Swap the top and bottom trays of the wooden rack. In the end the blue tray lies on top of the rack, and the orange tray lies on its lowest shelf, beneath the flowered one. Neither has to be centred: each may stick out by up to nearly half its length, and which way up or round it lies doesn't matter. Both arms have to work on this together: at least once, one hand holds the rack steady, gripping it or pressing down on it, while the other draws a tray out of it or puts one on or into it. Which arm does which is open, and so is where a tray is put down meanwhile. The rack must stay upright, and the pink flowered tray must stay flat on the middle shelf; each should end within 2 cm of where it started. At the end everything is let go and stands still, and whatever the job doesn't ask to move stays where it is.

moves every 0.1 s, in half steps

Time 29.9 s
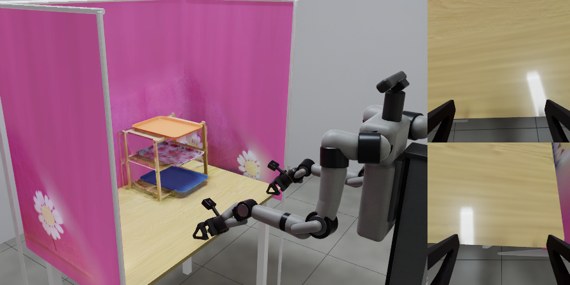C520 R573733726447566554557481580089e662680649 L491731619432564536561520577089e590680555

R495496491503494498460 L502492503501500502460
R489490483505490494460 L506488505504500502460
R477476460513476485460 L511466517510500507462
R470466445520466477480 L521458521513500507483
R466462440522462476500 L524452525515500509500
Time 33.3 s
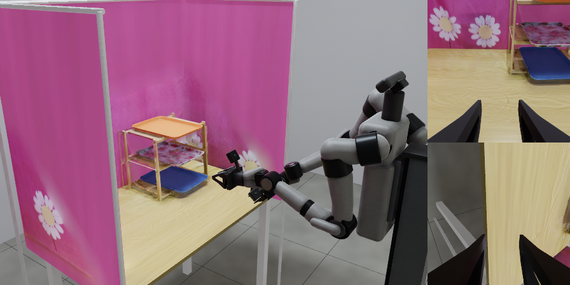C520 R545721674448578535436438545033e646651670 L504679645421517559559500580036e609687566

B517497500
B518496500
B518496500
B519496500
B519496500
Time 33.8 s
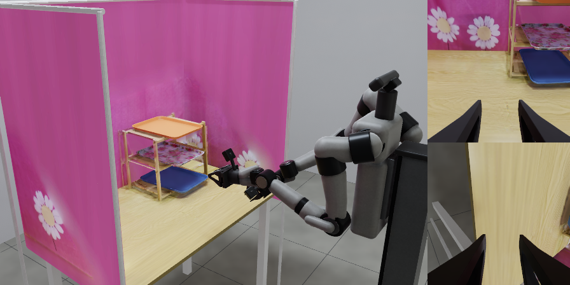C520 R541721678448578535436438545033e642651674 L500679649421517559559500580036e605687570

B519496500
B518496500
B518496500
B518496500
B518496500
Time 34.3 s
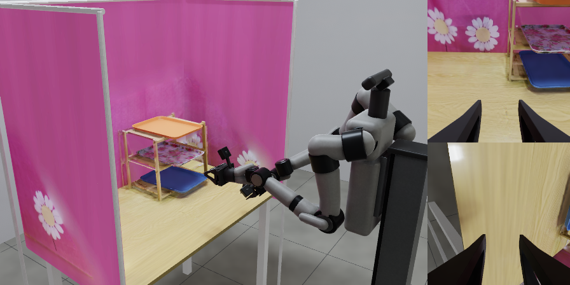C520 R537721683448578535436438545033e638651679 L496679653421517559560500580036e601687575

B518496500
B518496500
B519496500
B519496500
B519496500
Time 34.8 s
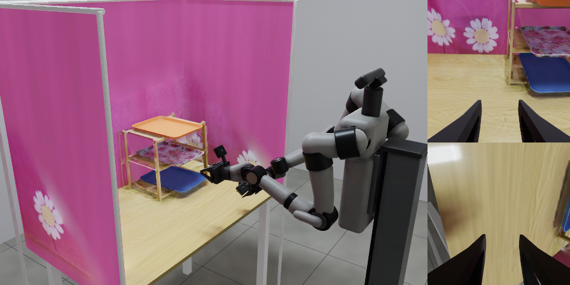C520 R532721687448578535436438545033e634651683 L492679658421517559560500580036e597687579

B519496500
B518496500
B518496500
B518496500
B518496500
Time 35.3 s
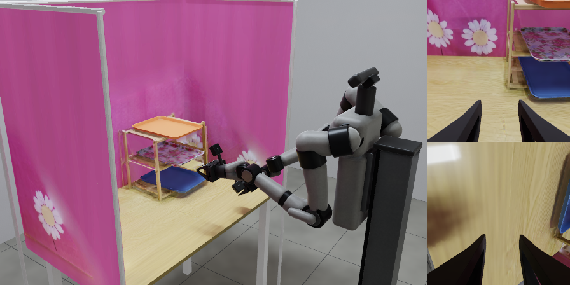C520 R528721692448578535436438545033e629651688 L488679662421517559560500580036e593687583

B518496500
B518496500
B518496500
B519496500
B519496500
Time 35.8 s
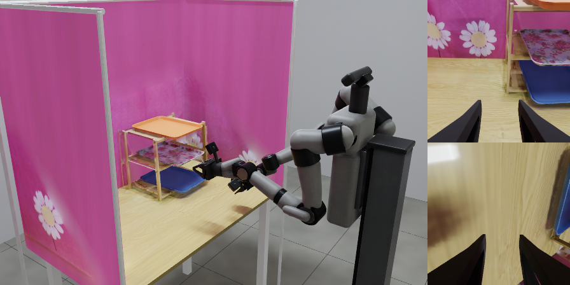C520 R524721696448578535436438545033e625651692 L484679667421517559560500580036e589687588

B519496500
B518496500
B518496500
B518496500
B518496500
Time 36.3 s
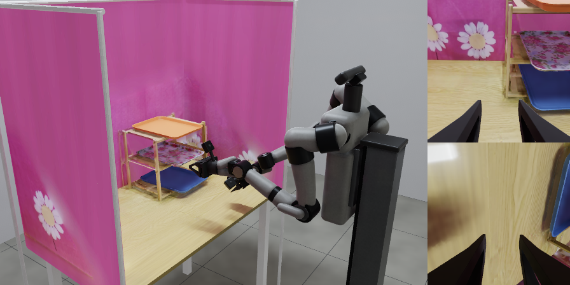C520 R520721700448578535436438545033e621651697 L480679671421517559560500580036e585687592

B518496500
B518496500
B519496500
B519496500
B519496500
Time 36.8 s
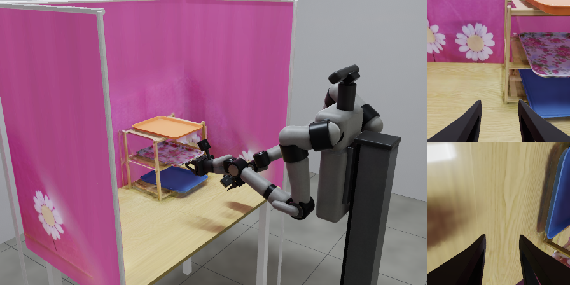C520 R516721705448578535436438545033e617651701 L476679676421517559560500580036e581687597

B519496500
B518496500
B518496500
B518496500
B518496500
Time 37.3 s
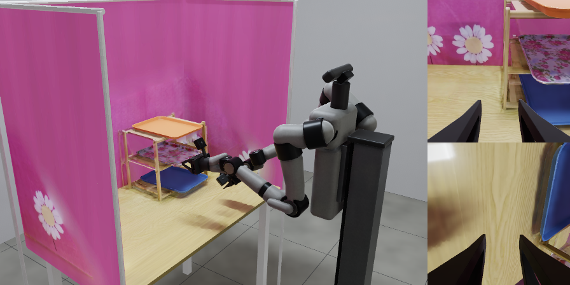C520 R512721709448578535436438545033e613651706 L472679680421517559560500580036e577687601

B518496500
B518496500
B518496500
B519496500
B519496500
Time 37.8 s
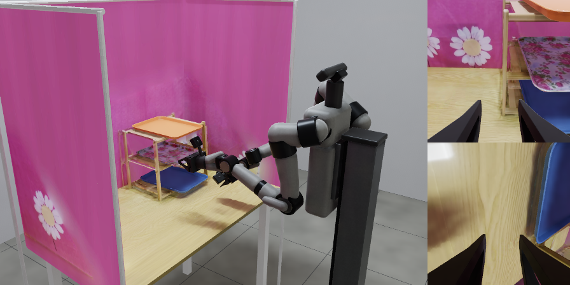C520 R508721714448578535436438545033e609651710 L468679685421517559560500580036e572687606

B519496500
B519496500
B518496500
B518496500
B518496500
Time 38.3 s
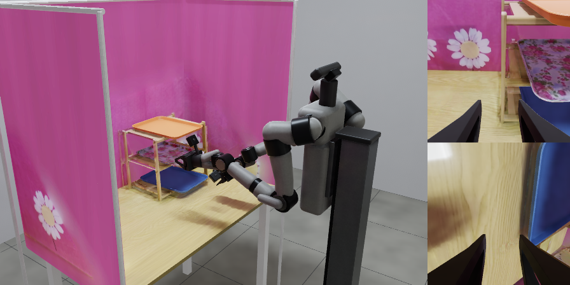C520 R504721718448578535436437545033e605651715 L464679689421517559560500580036e568687610

B518496500
B518496500
B518496500
B519496500
B519496500
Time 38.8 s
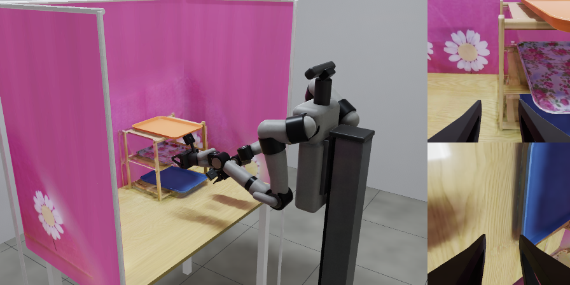C520 R500721723448578535436437545033e601651719 L460679694421517559560500580036e565687614

B514497500
B509497500
hold
hold
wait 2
R485508507501498502500 L489504509501500502500
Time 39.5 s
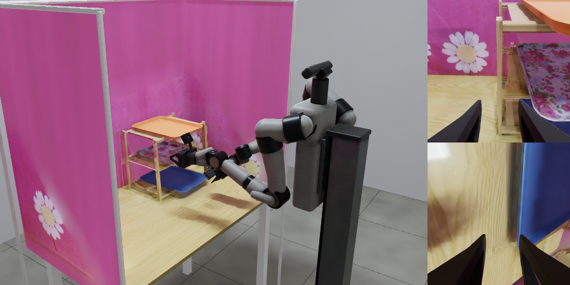C520 R498722725448578535436437544033e598651720 L458679696421517559560500580036e562686618

R471516512 L477506515
R444532523502496503500 L453518534
R421544525502494506500 L431512548
R432546517501496504500 L435508550
R446540506 L446502544502500503500e463472554
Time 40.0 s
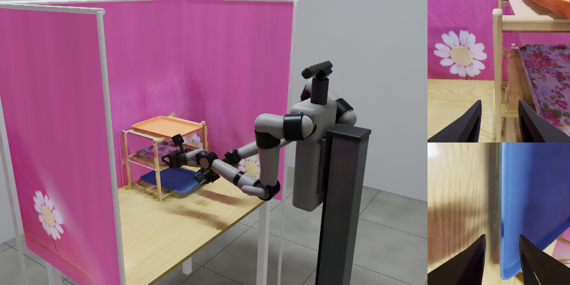C520 R484730734445575537437434541033e588654713 L446684705421517558559500581036e554682626

R460532498 L458502530e474476542
R474524500 L468506527
R486518495 L479500519
R492514496 L486500511
R496508498 L492500506
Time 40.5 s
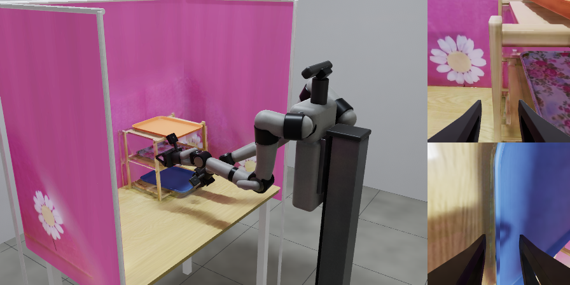C520 R479734735445575536437434541033e580654707 L440684710420516558559500581036e549678632

R499506496 L496504501
R501504494
R502504496
R502504496
R502506499
R502504499
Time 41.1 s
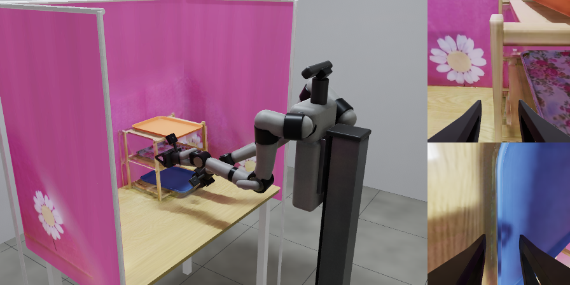C520 R479734734445575536437434541033e580654706 L440685710420516558559500581036e549678632

hold
hold
hold
R500502500500498500466 L500500500500500500463
R500502500500498500466 L500502500500500500463
R500500500500500500481 L500500500500500500478
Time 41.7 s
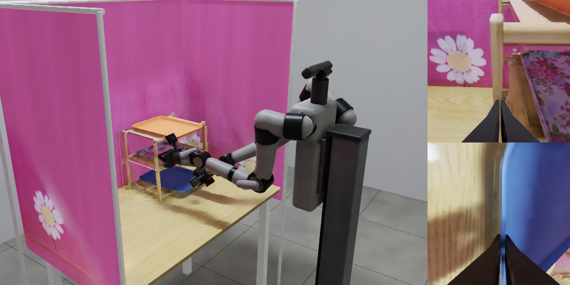C520 R479735734444575535437434541004e580654706 L440685710420516558559500581001e549678632

hold
hold
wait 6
L500500500500500500528
L502500499500500500528
L496500501500500500521
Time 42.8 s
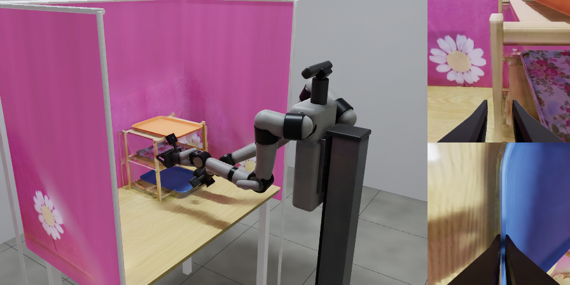C520 R479735734445575535437434541004e580654706 L440685710421516558559500581026e549678632

L491502505
L483502511
L481502515500502497500
L484498512
L489496509
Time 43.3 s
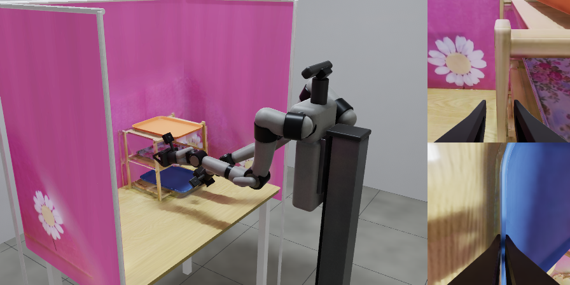C520 R479735734445575535437434541004e580654706 L436684712421517559560500580027e546675634

L496502505
L501506502
L500504500
hold
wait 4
L500502500500500500472
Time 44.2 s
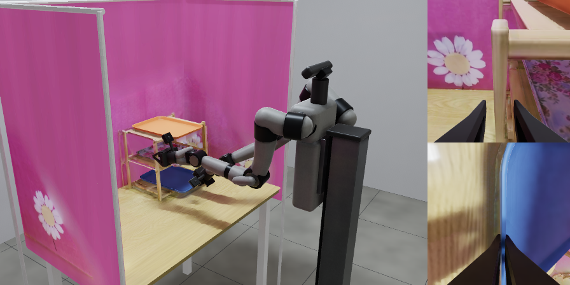C520 R479735734445575535437434541004e580654706 L436685712421517559560500580020e545675635

L500500500500500500472
L500500500500500500486
L500500500500500500491
L500500500500500500491
L500500500500500500491
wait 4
R506498495
R513494490501500502497
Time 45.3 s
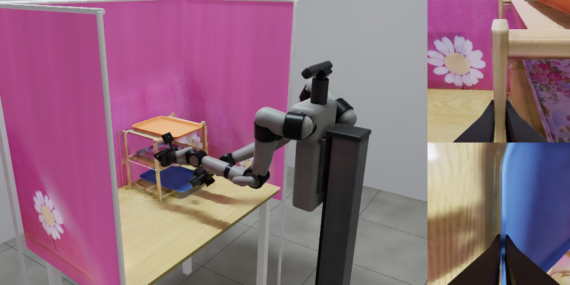C520 R479734733444575536437434540004e582655708 L436685712421517559560500580010e545675635

R535490473501500504497
R555488463
R577496456501502502497
R590504453500506500497
R600506446500506500497
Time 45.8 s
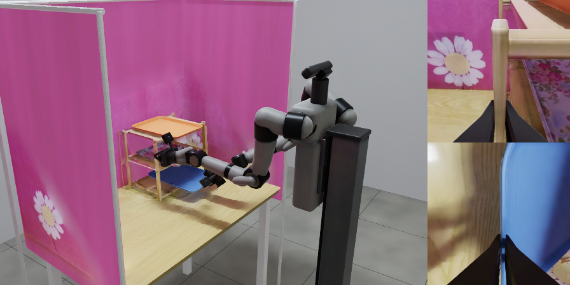C520 R494729721442573537440431540004e596658715 L436685712421517559560500580010e545675635

R601504440500506500497
R602502436500506500497
R602502439499506498497
R602502439500506500497
R605502442
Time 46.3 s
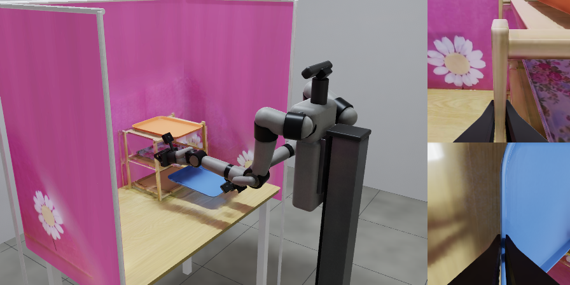C520 R518728705444572540442431543004e611661717 L436685712421517559560500580010e545675635

R607502446501502502497
R608500450504502502497
R598500460505502504497
R588500463504500505497
R562500475 L500502500500500500525
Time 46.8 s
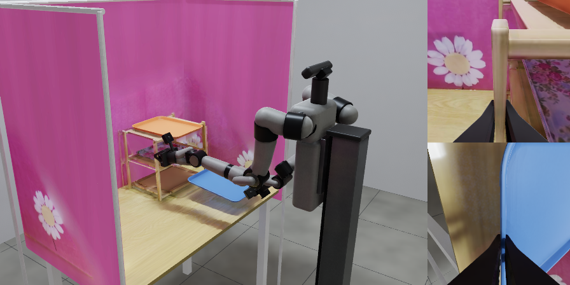C520 R542727693442570542444429542004e626664715 L436685712421517559560500580011e545675635

R541502484 L500502500500500500525
R516500495e523510490 L500500500500500500520
R504498499e515508491
R504504499
hold
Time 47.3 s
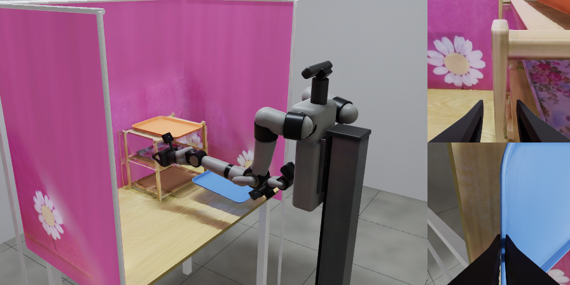C520 R546727691442570542444429542004e630665714 L436685712421517559560499580033e545675635

hold
hold
L514498489498502501500
L527496479494502502500
L559490455488506504500
L588502435481510502500
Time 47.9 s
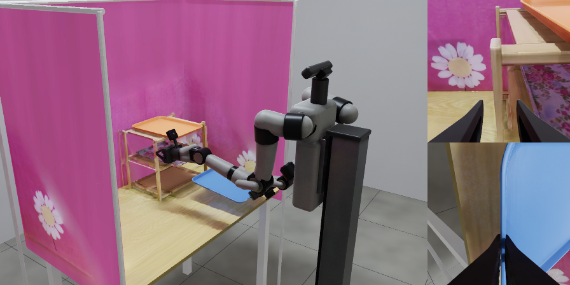C520 R546727692442570542444428542004e630665714 L443679707422517561562504578033e549679628

L598498427472514504500
L600496436466516506500
L580480466462520509500
L560476489456522509500
L545470503455524510500
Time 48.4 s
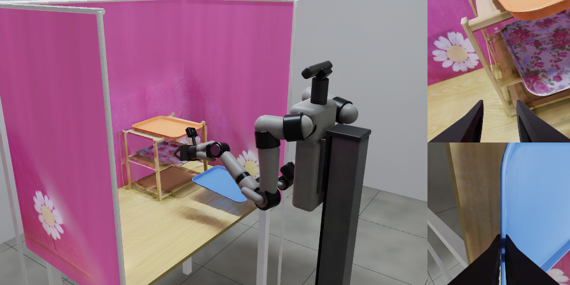C520 R546727692442570542444428542004e630665714 L464676698431534564573530562033e550683608

L539448508458526515500
L536452508457526516500
L535458506455524514500
L533458513455524514500
L529454521458524515500
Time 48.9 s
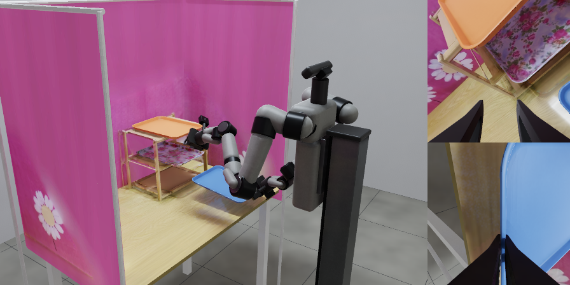C520 R546727692442570542444428542004e630665714 L475666702442552563579555527033e528666601

L521456540458524515500
L511462550457522516500
L507462558457522516500
L507456565458522515500
L509456571460522513500
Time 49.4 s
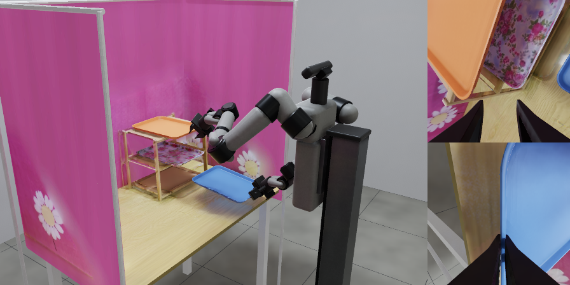C520 R546727692442570542444428542004e630665714 L479660716448569550574566486033e511635612

L516454573460524513500
L517458568464522512500e505372579
L516460563469520512500e519390574
L511470544479514509500
L510480530486508505500
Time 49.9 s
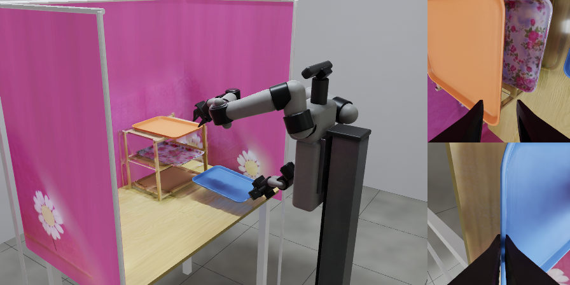C520 R546727692442570542444428542004e630665714 L483652730449577538564564457033e512610629

L505494514494504502500
L500504503
L500504500
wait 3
L494512502
L488522504
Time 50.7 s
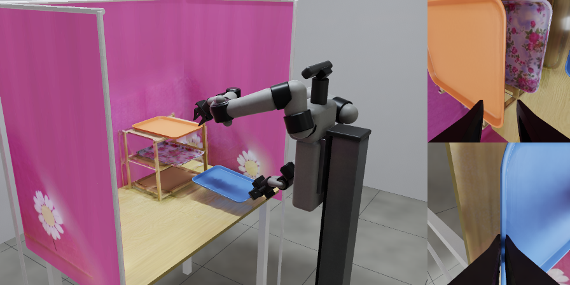C520 R546727692442570542444428542004e630665714 L483652731449577538563563455033e513609631

L476538508497500500500
L473550514
L474548515
L479544516
L482530516
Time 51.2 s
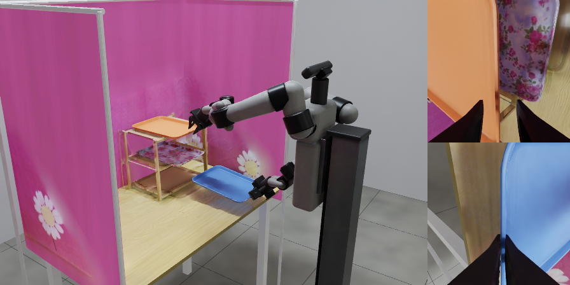C520 R546727692442570542444428542004e630665714 L477663733449578536563562453033e514614634

L485522514
L491514512
L495510506
L496504505
L498500504
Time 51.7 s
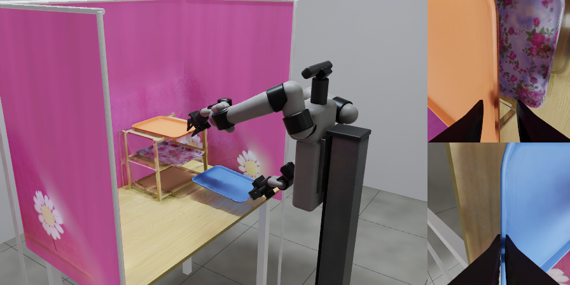C520 R546727692442570542444428542004e630665714 L475666735450579536563562453033e514616635

hold
hold
L498500501500498500467
L498502501500500500467
L498500501500500500481
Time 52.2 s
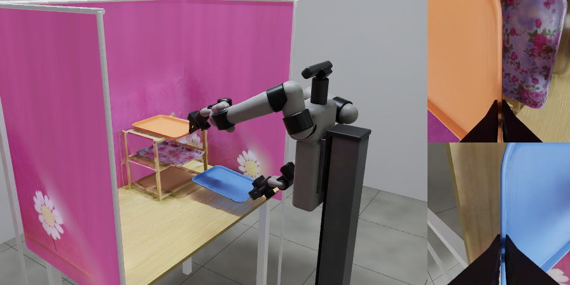C520 R546727692442570542444428542004e630665714 L475666735449578536563562454003e514617635

hold
hold
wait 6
R509496508 L505486491501500502497
R515492516502500503497 L508472481504500505497
R526472533505500506497 L515456438510502513497
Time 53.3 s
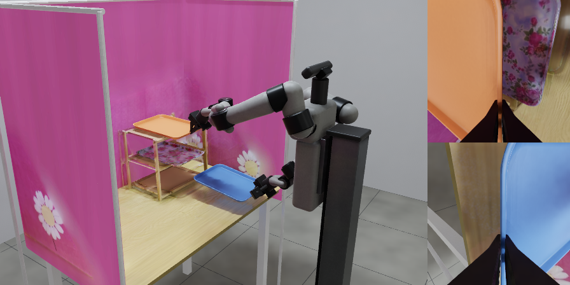C520 R548726694442569543445427541004e633663715 L477664732449577538563563455003e513617631

R534458544505500509497 L511440403514502522497
R529452541507500510497e553466517 L498472376515500526497
R519456531509500508497e542476508 L485512363514498525497
R514460515503500508497 L487538359513498520497
R514460515503500508497 L491548358511496517497
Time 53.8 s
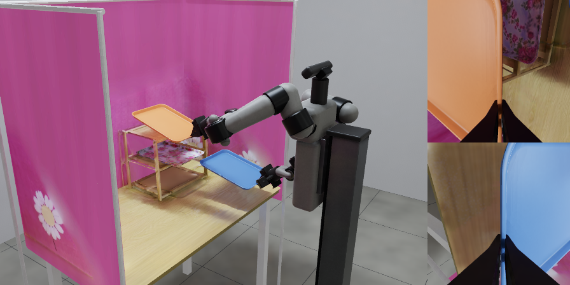C520 R553715703437562547451421537004e643656719 L478662703436560548548580464003e509619601

R503452520506500511497 L503544366512498519497
R494446522507498512497 L516546374511500517497
R475436527511498514497 L542560391507500509497
R463428531512498516497 L560572401504500505497
R456426531511500517497e491490512 L573580411e531510446
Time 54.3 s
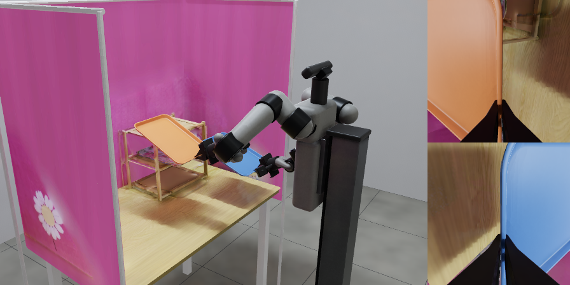C520 R549701709430551551459414530004e644650723 L486676675430549551540587470003e516625576

R455428530509500515497e490492510 L574576415502502503497e531512451
R452430532509500511497 L575574427501500502497
R446426534507500509497 L579572439502500499497
R425414540502500506497 L592584462494500489497
R411414541497500500497 L595588482488500484497
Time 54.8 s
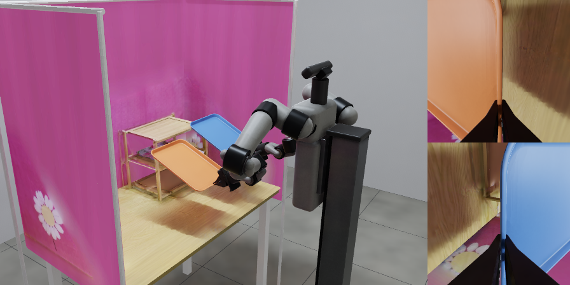C520 R536684719428545553464411526004e636644728 L506698659432555549544584467003e523634570

R403414542494500495497 L597586508488502481497e526594518
R402418540491500492497 L596582519490502480497e533600523
R406428529491500489497 L589584547490498477497
R407434514490500487497 L576580573487500480497
R415446498487500487497 L556552616495502484497
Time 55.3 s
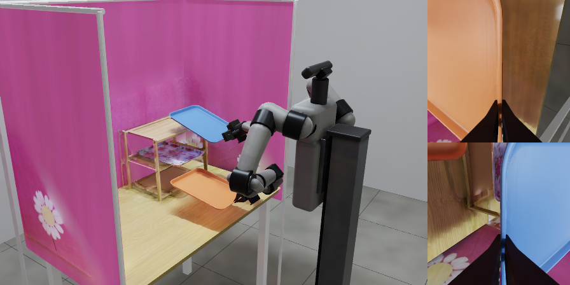C520 R513668727434557549454418534004e617633733 L527721667443572540557570456003e528656583

R423452491489500489497 L533532634498500491497
R433464486489498489497 L519520629501500494497
R442470487490498487497 L521518615500500493497
R459476489494498492497 L514510577
R470480488 L509502551500500497497
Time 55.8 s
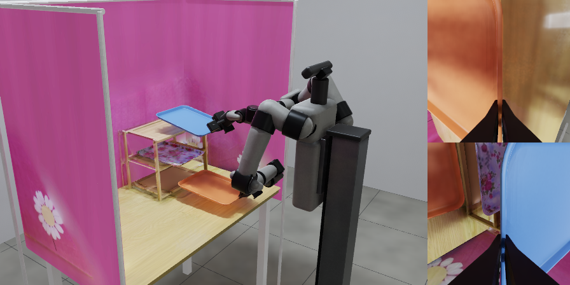C520 R500661726440566545448425540004e604625732 L533728692448576538561565454003e531666606

R486492488 L504498525
R494500492 L497498510
R495500494 L498494504
R496500495 L498494504
R498500494 L495494504
R498500494 L495494504
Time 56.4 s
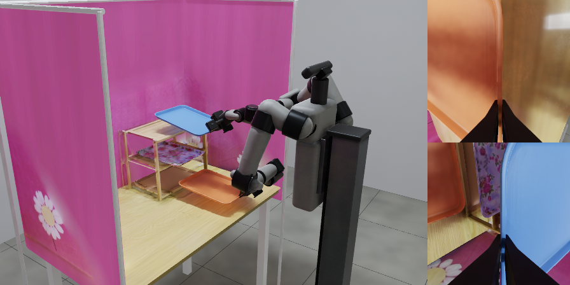C520 R499660725440566545447425540004e602625732 L533728694448576538561565454003e532667608

R496498495 L498496504
R496500495
R499500498
hold
hold
R495500504499500498497 L486500508
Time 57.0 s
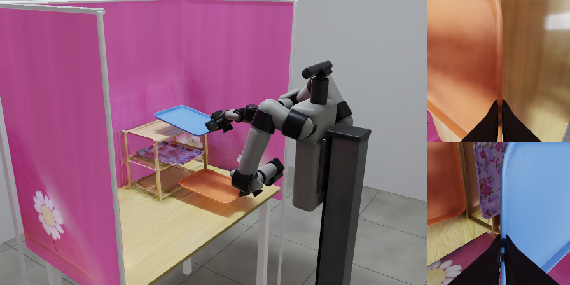C520 R499660725440567544447426540004e602625732 L532727694448576538561565454003e531666609

R492500506498500497497 L473500518
R479500511496500495497 L439502542499502498497
R469500512495500494497 L416504562
R465498514495500494497 L399500573
R464498512496500495497 L404498572500500500497
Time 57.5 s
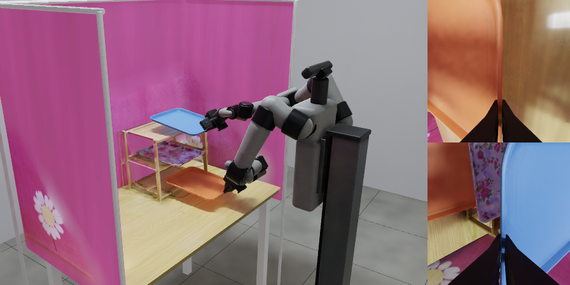C520 R493661729444571542443430543004e598624731 L513728706448577537562564454003e527661617

R465500514496500495497 L414504569
R465502514495500494497 L413504570500502497497
R465504514495498494497 L411506571500502497497
R465506517495498494497 L412508573498502497497
R473510514496500495497 L432508560
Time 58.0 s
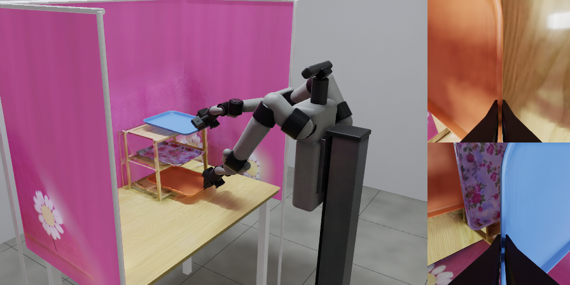C520 R485662734448576539439435545004e592623728 L490731722450579535564561453003e526655631

R480510510496500498497 L453504551
R484510502 L475510537500504497497
R488512504498500497497 L481510527
R492516503 L485510519
R494516502 L489510516499502498497
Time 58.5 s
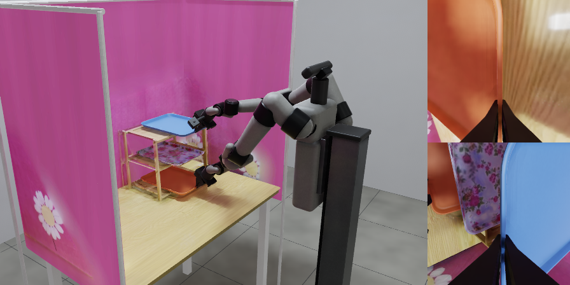C520 R481664736450578538438437547004e590624727 L482734729452580535564560452003e529653640

R494510499 L497508512
R494508499 L499504511
R496504498 L500502507
L502500503
hold
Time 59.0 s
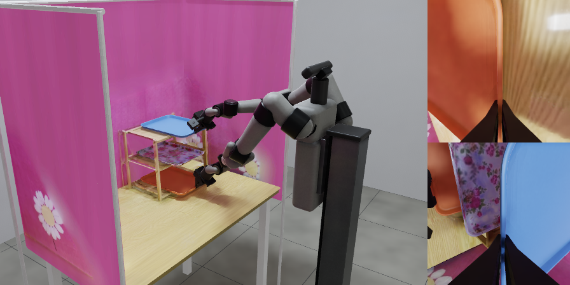C520 R481665735450578537437438547004e589625727 L482734730452581535565559452003e530652643

hold
R500502500498500501525 L501500502500500500525
R502500499498500501525 L503498500500500500525
R505494496499500498518 L506494495500500500519
R511492491 L510490493
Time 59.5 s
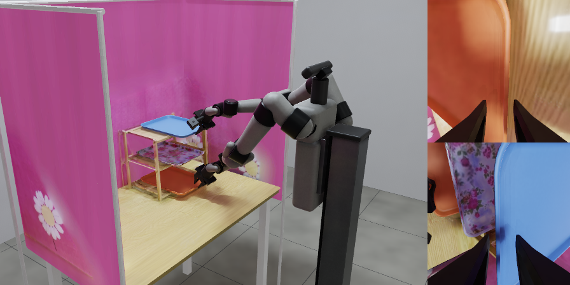C520 R480664735449577537438437547026e590624727 L483732732452580537564560452027e529652641

R531476478 L524480472
R551468468 L540468457
R563470464 L551470451
R566474467 L546478445
R554490476 L535494453
